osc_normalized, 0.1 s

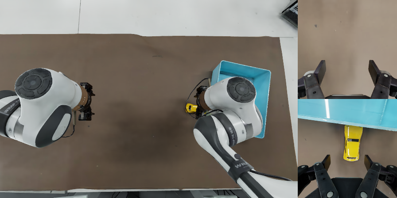R 550 -230 62, 0 0 -100, -100 8 0, 75. L 542 237 121, -1 1 -100, 100 3 -1, 76. Camera 473 6 758, 15 -2 -99, 1 -100 2

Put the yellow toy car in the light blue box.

[-0.001, 0.001, -0.051, -0.006, -0.001, 0.004, -0.74, 0.000, 0.000, 0.000, 0.000, 0.000, 0.000, -0.74]
